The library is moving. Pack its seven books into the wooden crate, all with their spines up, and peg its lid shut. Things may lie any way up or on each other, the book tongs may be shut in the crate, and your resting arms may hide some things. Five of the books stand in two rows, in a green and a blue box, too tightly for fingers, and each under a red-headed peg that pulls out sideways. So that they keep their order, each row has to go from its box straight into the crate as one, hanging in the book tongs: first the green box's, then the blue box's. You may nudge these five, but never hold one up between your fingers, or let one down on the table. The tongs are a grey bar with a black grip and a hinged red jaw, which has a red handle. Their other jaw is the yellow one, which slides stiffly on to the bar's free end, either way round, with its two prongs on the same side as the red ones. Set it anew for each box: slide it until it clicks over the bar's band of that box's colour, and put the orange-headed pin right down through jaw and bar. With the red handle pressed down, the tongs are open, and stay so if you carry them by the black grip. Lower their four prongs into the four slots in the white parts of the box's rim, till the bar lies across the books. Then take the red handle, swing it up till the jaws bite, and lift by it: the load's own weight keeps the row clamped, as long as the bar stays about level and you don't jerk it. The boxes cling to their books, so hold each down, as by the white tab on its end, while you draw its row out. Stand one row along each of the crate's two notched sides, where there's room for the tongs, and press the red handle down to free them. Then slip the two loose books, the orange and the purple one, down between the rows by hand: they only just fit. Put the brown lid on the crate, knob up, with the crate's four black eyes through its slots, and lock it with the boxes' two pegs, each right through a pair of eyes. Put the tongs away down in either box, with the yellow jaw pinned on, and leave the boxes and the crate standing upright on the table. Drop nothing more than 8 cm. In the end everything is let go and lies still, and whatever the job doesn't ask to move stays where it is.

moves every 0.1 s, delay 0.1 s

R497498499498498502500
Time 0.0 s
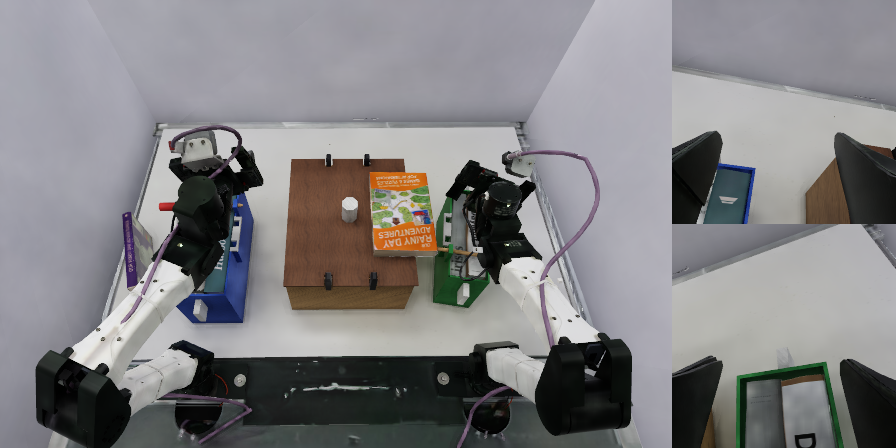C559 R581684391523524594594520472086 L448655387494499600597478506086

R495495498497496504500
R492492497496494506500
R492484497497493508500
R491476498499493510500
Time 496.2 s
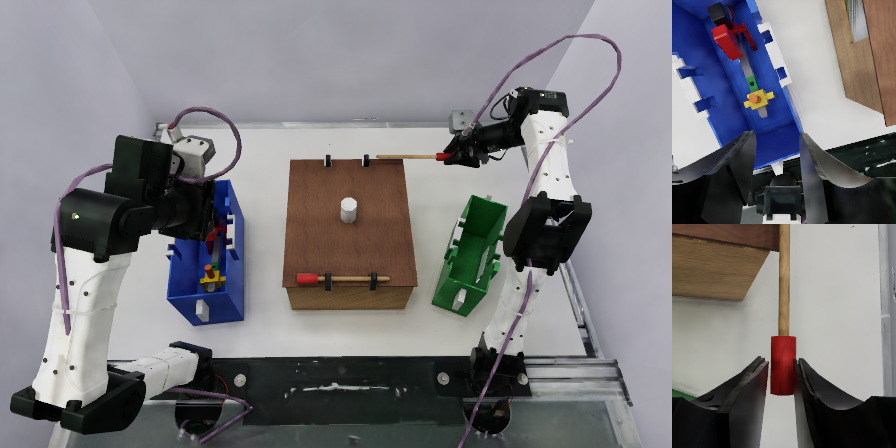C559 R562684405419555520502468595018 L442653345516577561597499475035

R499505500
R499503500
hold
hold
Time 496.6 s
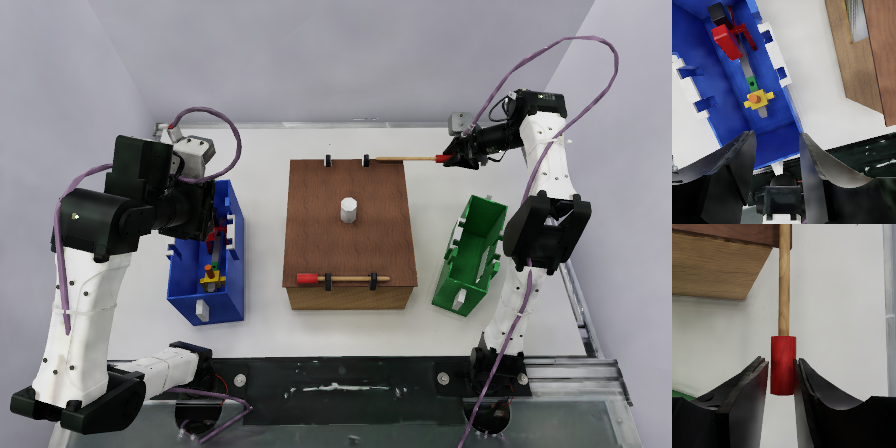C559 R562685405419555520502469595018 L442653345516577561597499475035

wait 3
R498500500
R495501500
R493501500499500501490
R492501499
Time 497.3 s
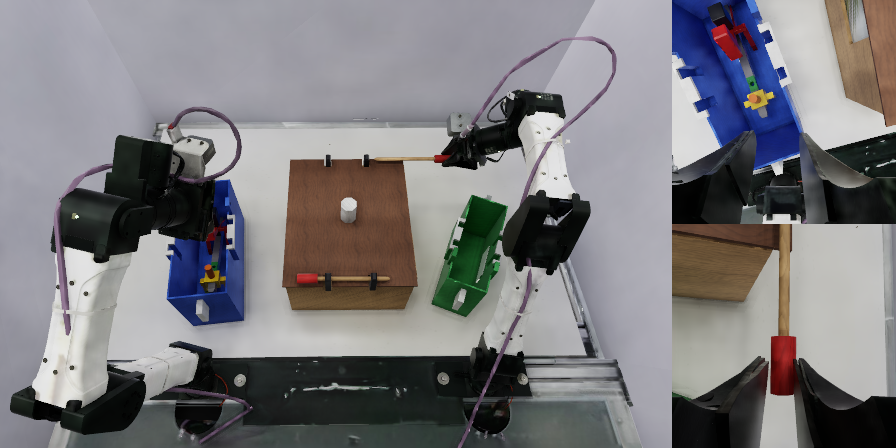C559 R560686405419555519500469595018 L442653345516577561597499475035

R495498500
R498498499
R500495499
R501495499
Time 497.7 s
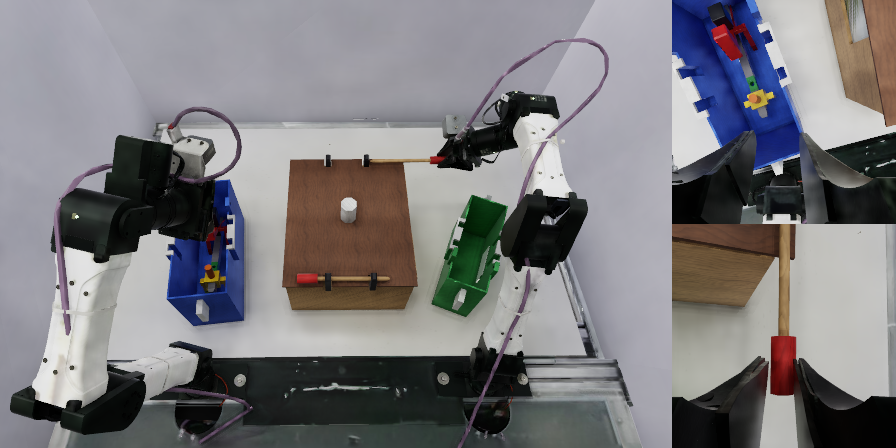C559 R559687406418555518500468595018 L442653345516577561597499475035

R501495498
R501495498
R501495498
R501495498
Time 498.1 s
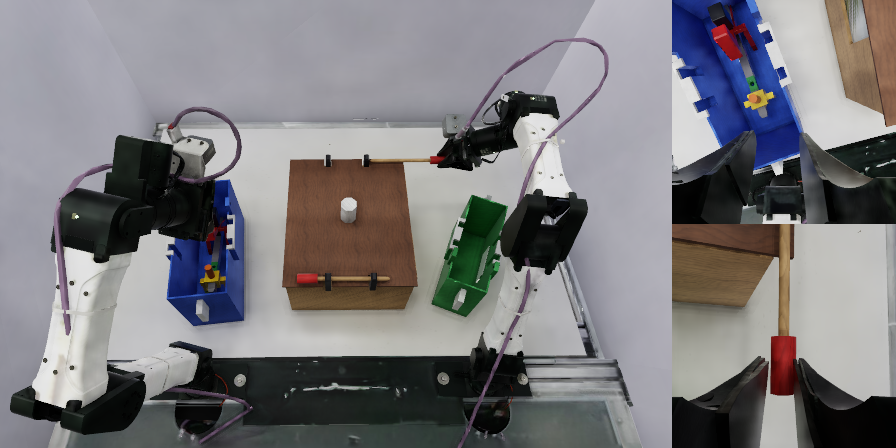C559 R559687406418555518501469595018 L442653345516577561597499475035

R501495498
R500495499
R501494499
R501494499
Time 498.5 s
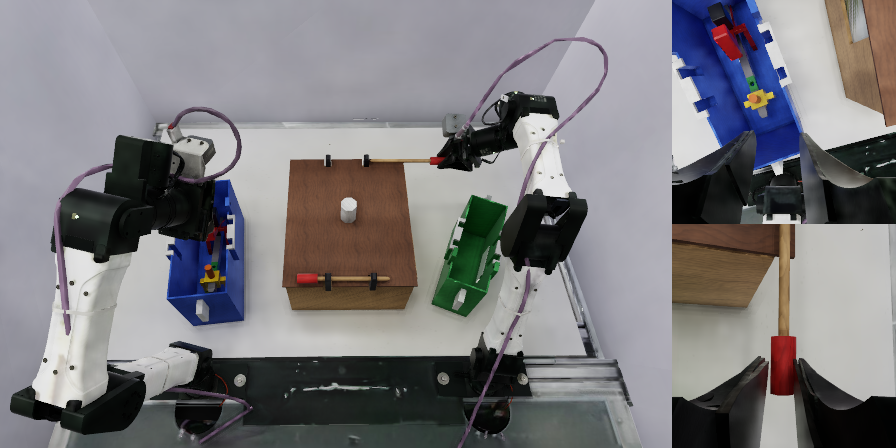C559 R559687405418555518502471596018 L442653345516577561597499475035

R501494499
R500495499
R499496499
hold
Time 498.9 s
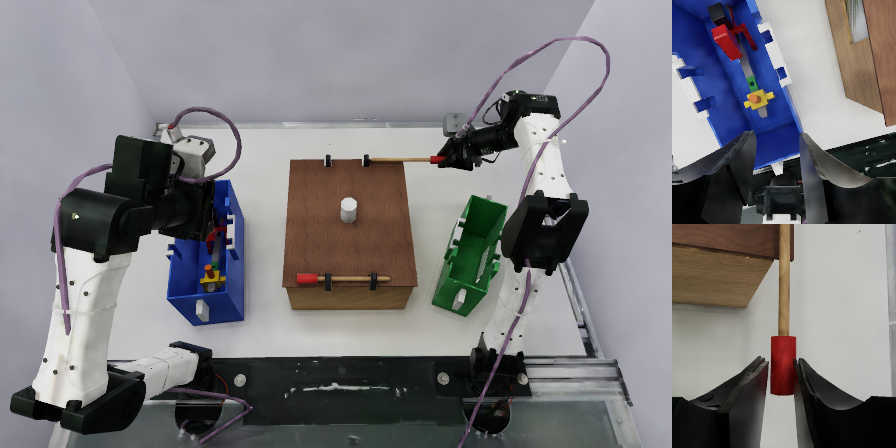C559 R559686405418555519502469595018 L442653345516577561597499475035

hold
R501502501
R501502501
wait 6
R497501500499499500490
R495501500498499501490
R495501500
R496501501
R496501501
R497501501
R497501501
R497502501
R497503501
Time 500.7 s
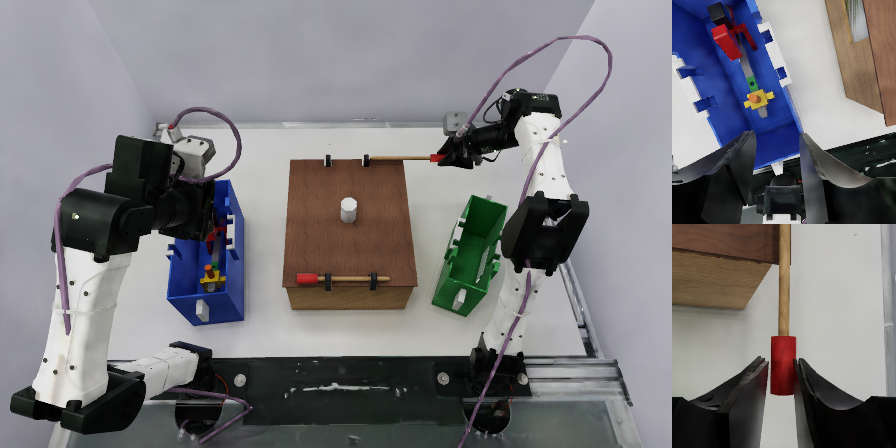C559 R558684405418554520501468595018 L442653345516577561597499475035

R498505500
R500505500
R500505500
R500505500
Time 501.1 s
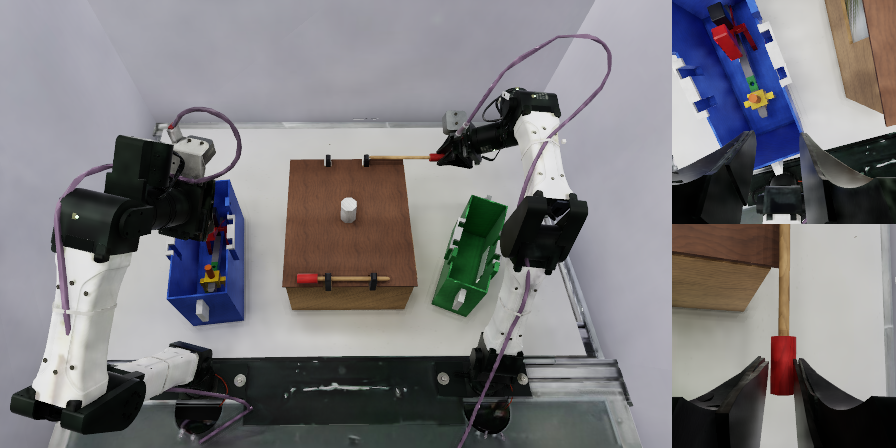C559 R558685405418554519501469595018 L442653345516577561597499475035

R500504500
R500503500
R500502500
R500502500
R500502500
hold
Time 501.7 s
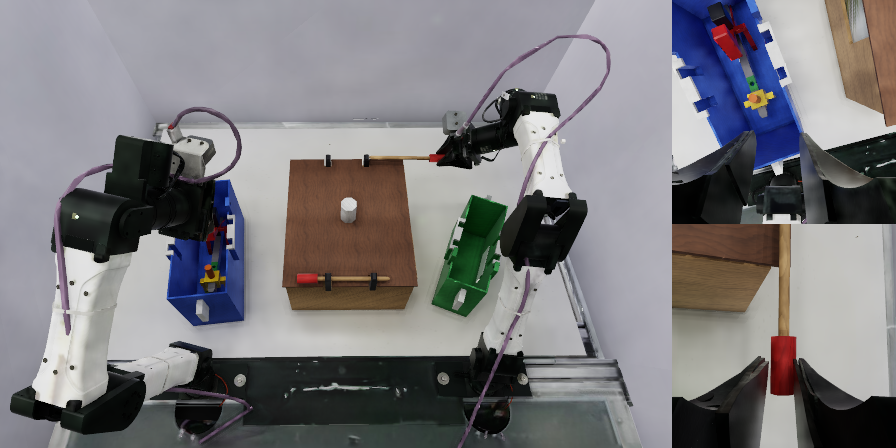C559 R558685405418554518501470595018 L442653345516577561597499475035

R498501500
R497501500
R495501500
R494501500499500499490
R494501499
R494501499
R494500500
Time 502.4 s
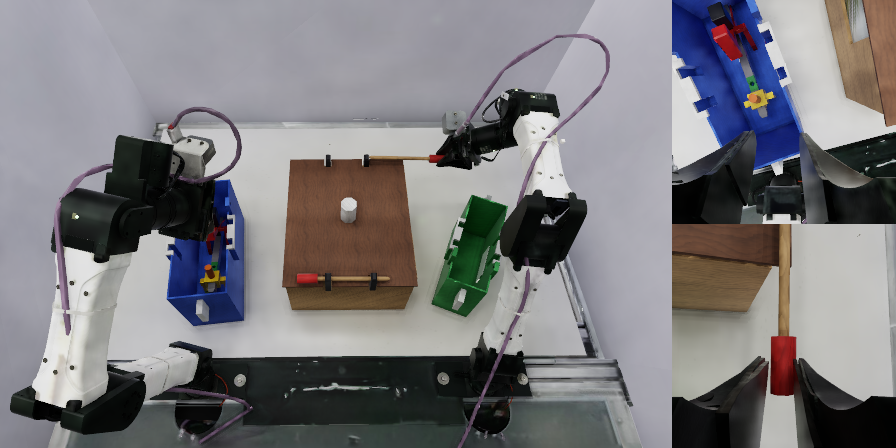C559 R558685405418554518502471596018 L442653345516577561597499475035

R494500500
R494500500
R494500500
R494500500
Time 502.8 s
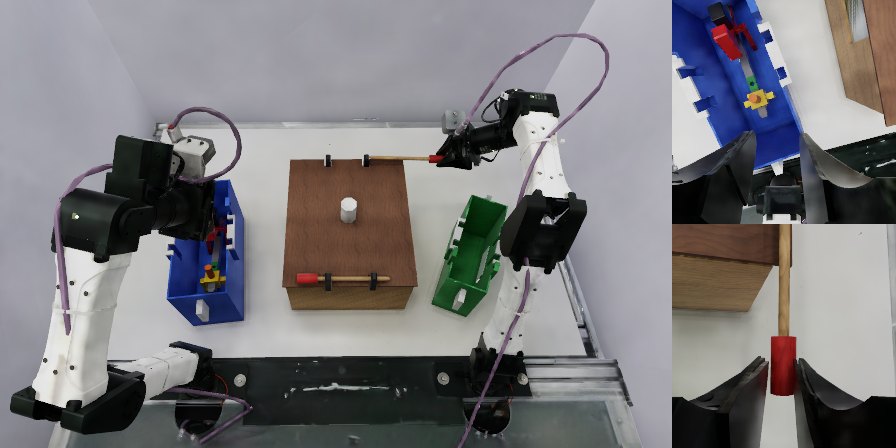C559 R558686405418555518502472596018 L442653345516577561597499475035

R495499500
R495499500
R495499500
R498499500
R501499500
hold
R504499500
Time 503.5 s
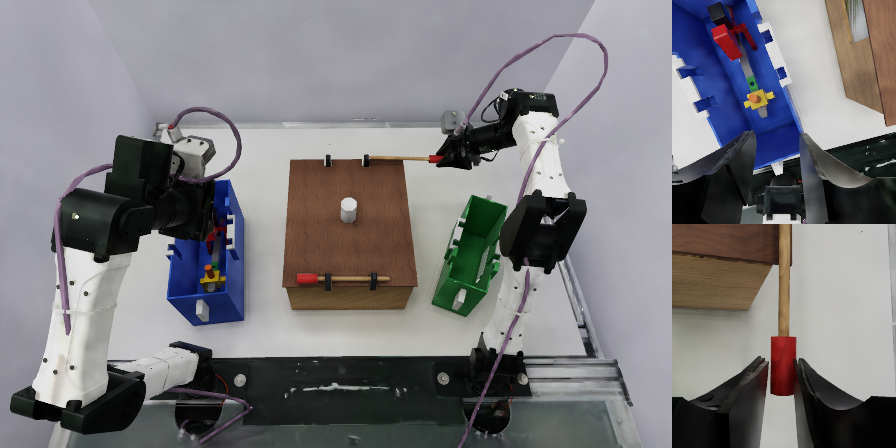C559 R558686405418555518502472596018 L442653345516577561597499475035

R507498500
R508497500
R507497499
R507497499
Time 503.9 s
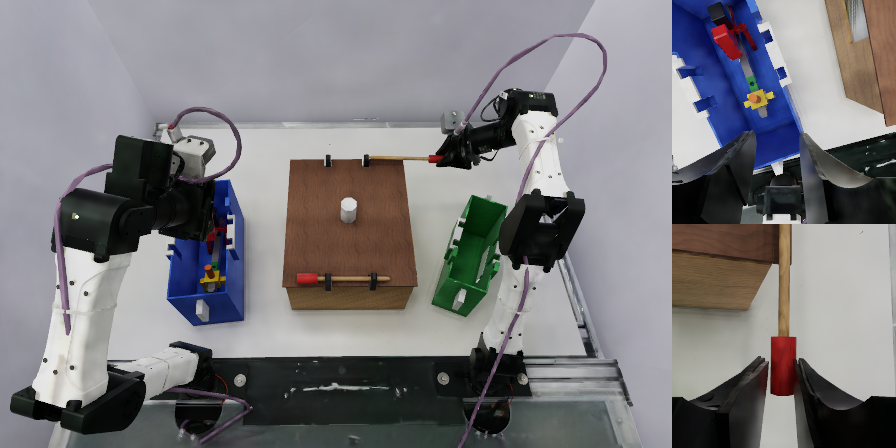C559 R558686406418555517501472596018 L442653345516577561597499475035

R507497498
R507497498
R507497498
R507497498
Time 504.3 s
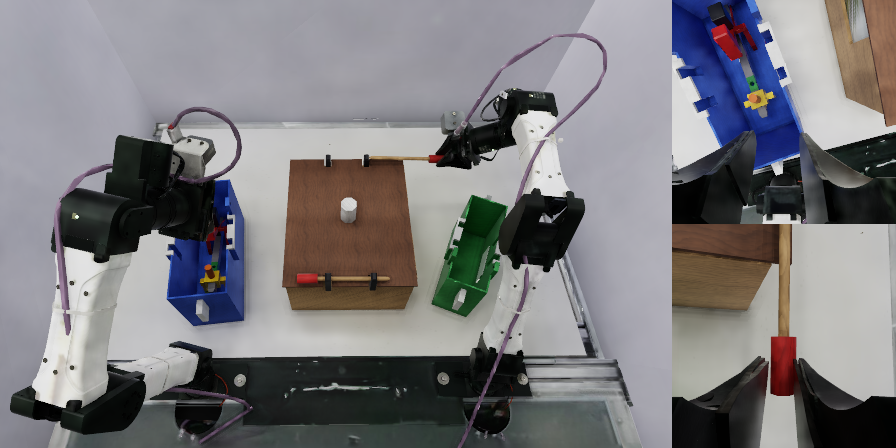C559 R558686405418555517501472596018 L442653345516577561597499475035

R506497499
R504496500
R503496502
R503497503
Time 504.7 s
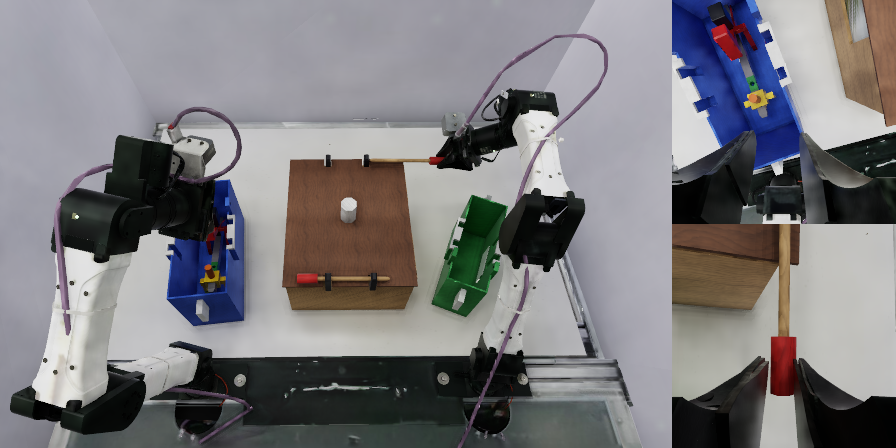C559 R559686404418555516500472596018 L442653345516577561597499475035

R501498502
R500498502
R500498502
R499498502
R500498502
R500498501
hold
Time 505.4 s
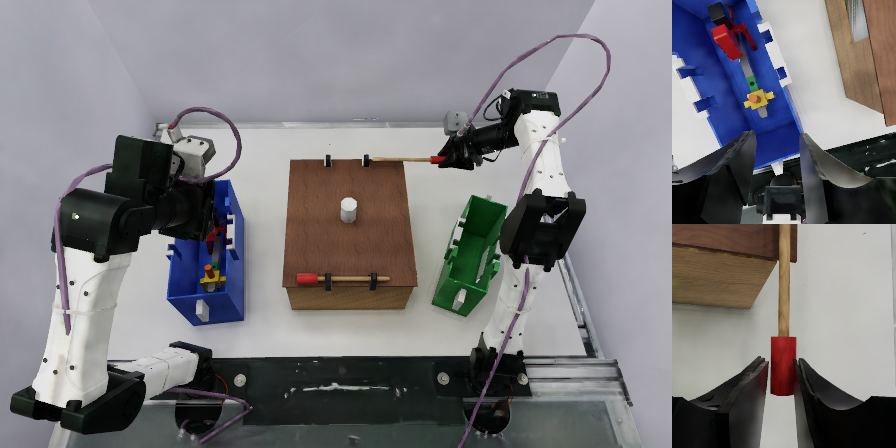C559 R559686405418555516500472596018 L442653345516577561597499475035

R500499501501501499490
R500500501501501498490
R500500501501502497490
R500501498501502496490
R500501497500502495490
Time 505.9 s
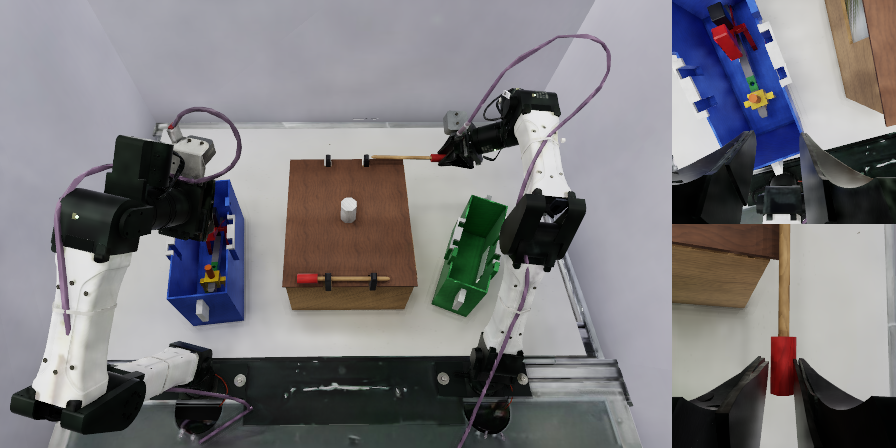C559 R559687406418554518501470596018 L442653345516577561597499475035

R501499496501502494490
R502495496502502494490
R501496495501501495490
R501496494501501496490
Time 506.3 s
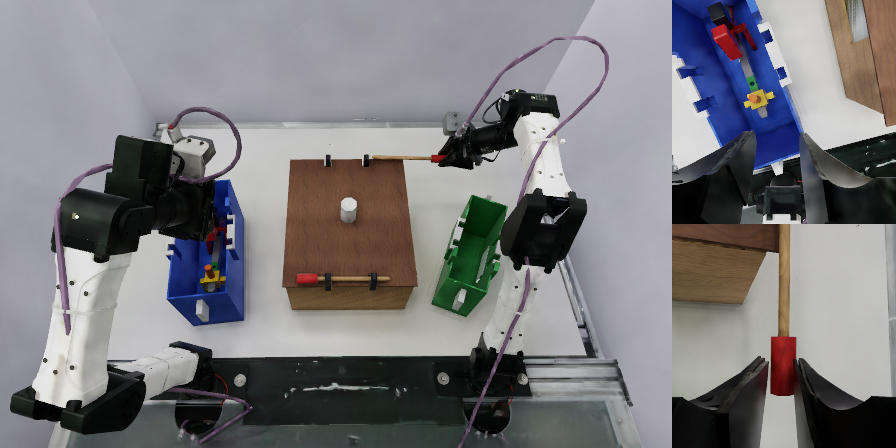C559 R560687407419556520502470595018 L442653345516577561597499475035

R500498494500501496490
R500498495500500497490
R499497497
hold
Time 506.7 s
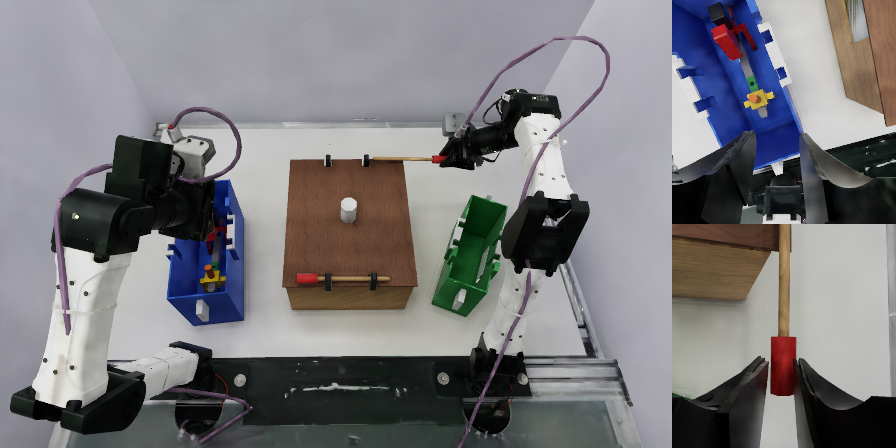C559 R560686405421558520502469595018 L442653345516577561597499475035

hold
hold
hold
hold
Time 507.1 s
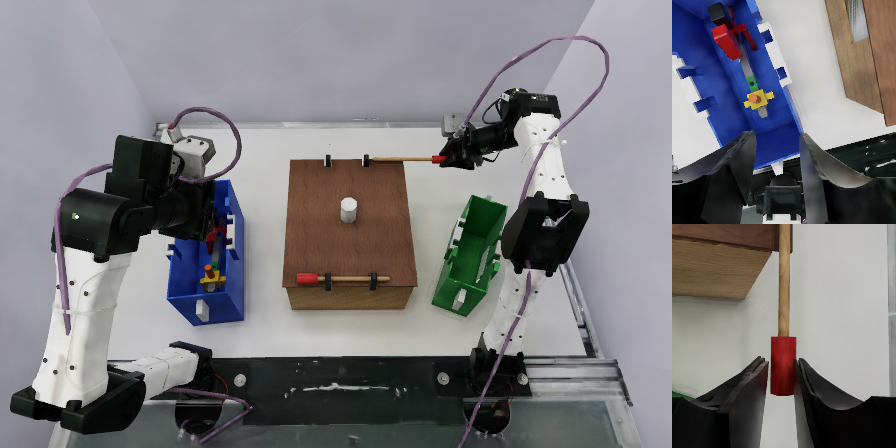C559 R560686405421558520502469595018 L442653345516577561597499475035

R499500500
R498499500
R497499500
R496499500
R495499500
R495500500
R497500500
hold
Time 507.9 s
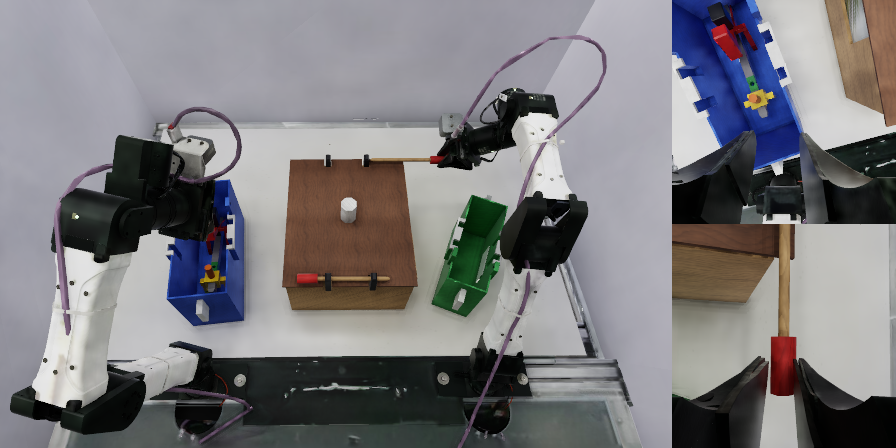C559 R558686405421558519501470595018 L442653345516577561597499475035

hold
hold
R499500501
R498500500
R498500500
